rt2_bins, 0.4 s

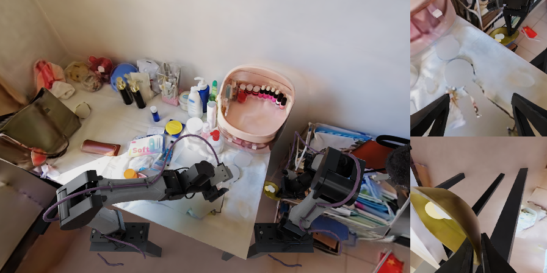R 154 -325 -15, -13 46 -88, -19 -88 -44, 7. L 164 -75 124, 29 -68 -68, -92 -39 -1, 69. Camera -137 -22 972, 50 1 -86, 1 -100 -1

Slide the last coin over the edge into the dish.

0 128 128 128 128 128 128 255 122 168 144 135 130 132 29
